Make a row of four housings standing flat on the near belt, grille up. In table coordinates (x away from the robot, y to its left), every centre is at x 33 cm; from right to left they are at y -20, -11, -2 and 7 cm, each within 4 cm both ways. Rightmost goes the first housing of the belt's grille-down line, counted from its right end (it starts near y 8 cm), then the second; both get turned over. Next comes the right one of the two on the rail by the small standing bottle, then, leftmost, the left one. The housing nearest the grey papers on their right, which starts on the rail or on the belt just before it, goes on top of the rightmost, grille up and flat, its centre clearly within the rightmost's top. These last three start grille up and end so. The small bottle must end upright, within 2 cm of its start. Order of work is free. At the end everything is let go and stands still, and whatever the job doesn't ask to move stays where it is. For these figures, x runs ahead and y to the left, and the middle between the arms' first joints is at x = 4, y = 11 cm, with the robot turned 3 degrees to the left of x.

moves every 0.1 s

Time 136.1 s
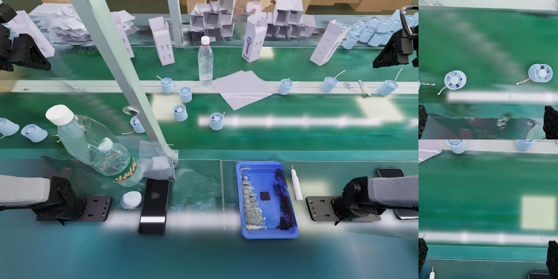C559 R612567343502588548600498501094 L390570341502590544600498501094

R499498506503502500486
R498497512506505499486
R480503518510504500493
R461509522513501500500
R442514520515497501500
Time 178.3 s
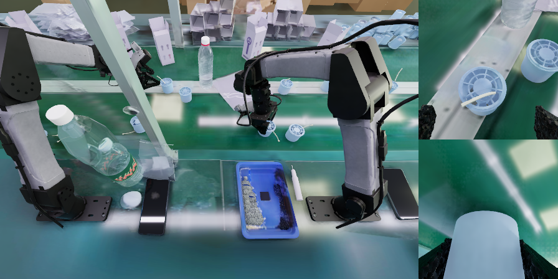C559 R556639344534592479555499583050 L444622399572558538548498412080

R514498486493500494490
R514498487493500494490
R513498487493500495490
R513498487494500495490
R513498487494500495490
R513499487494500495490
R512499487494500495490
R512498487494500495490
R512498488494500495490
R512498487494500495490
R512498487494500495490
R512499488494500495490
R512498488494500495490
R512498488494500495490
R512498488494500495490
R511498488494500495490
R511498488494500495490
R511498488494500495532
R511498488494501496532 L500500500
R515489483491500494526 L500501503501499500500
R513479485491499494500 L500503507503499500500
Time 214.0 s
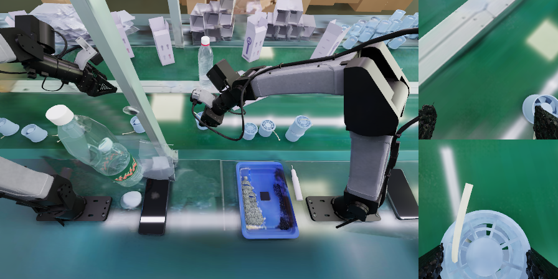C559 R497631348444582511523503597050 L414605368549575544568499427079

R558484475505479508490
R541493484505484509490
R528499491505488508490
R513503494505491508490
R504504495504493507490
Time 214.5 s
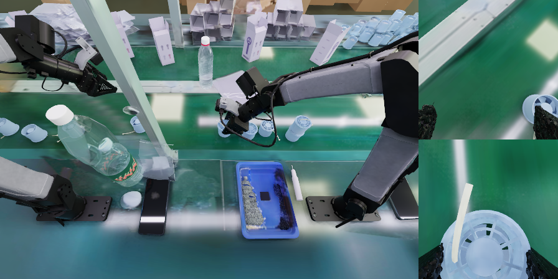C559 R515636343443582504513504599050 L414605368549575544568499427079

R497499496504494508490
R496499497503495507490
R496499497503495505490
R497498496502495504490
R498498495502496504490
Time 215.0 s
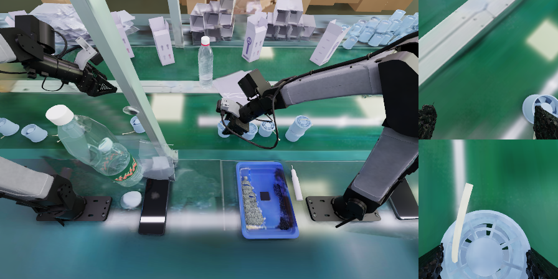C559 R515637343440580505511502599050 L414605368549575544568499427079

R498499495501496504490
R498498495501496504490
R498498495501496503490
R498498495500497503490
R499498496500498502490
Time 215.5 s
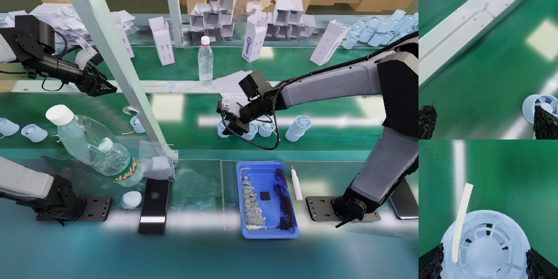C559 R514637343439579505509501600050 L414605368549575544568499427079

R500498497
R500498497
R500498498
R500498498
R500498498
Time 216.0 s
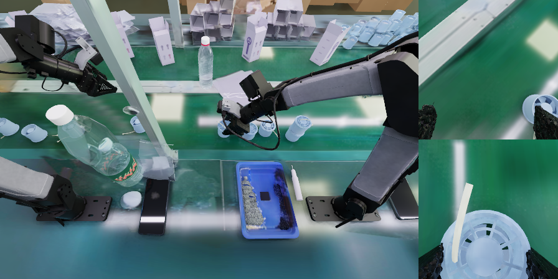C559 R514637343438578505509500600050 L414605368549575544568499427079

R500498498
R500498499
hold
hold
hold
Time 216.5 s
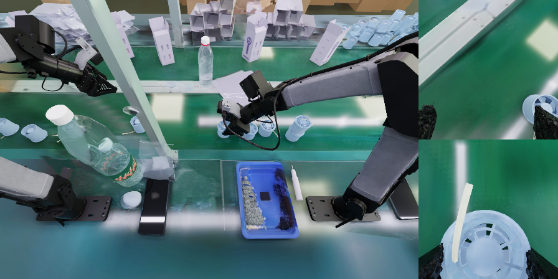C559 R514637343437578504508501600050 L414605368549575544568499427079

R501498500500500499531
R501498500500500499531
R504498495497500497526
R508498491495500495500
R512481489494499495500
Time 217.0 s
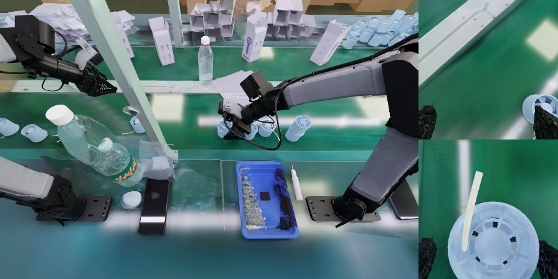C559 R516636340440580501508505600080 L414605368549575544568499427079

R514464489495498495500
R514440497499498499500
R515427504502499502500
R515438509504500503500
R514455511504501503500
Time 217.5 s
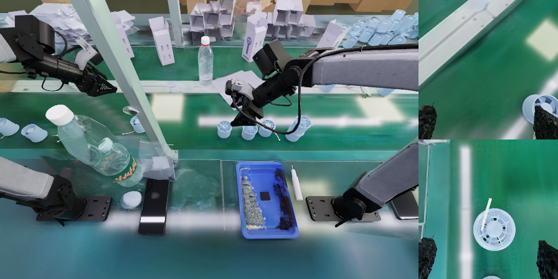C559 R520612341437578504508501600080 L414605368549575544568499427079

R509481506
R505495503
R502498503
R501497505
R500497506
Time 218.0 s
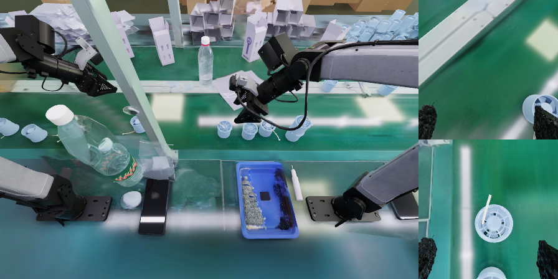C559 R522610340438578504508502600080 L414605368549575544568499427079

R499497506
R499499505
R499502502
R500504501
R500505500
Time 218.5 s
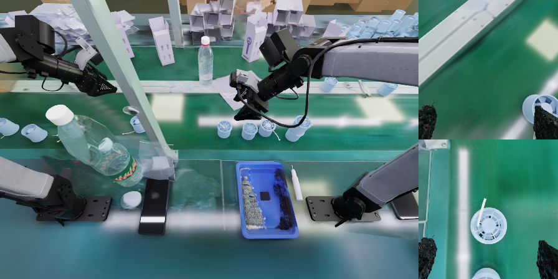C559 R521608342437577505507500600080 L414605368549575544568499427079

R500505500
R500505500
R500504501
R500503500
hold
hold
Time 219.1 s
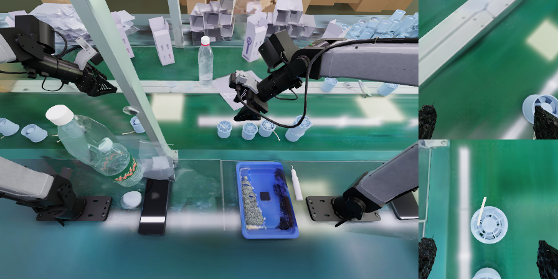C559 R521609342437578504507501600080 L414605368549575544568499427079

hold
hold
hold
hold
hold
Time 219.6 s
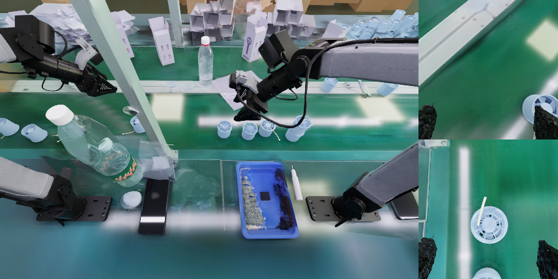C559 R521609342437578504507501600080 L414605368549575544568499427079

hold
hold
hold
hold
hold
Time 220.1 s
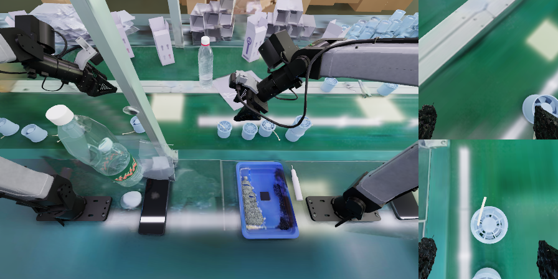C559 R521609342437578504507501600080 L414605368549575544568499427079

done
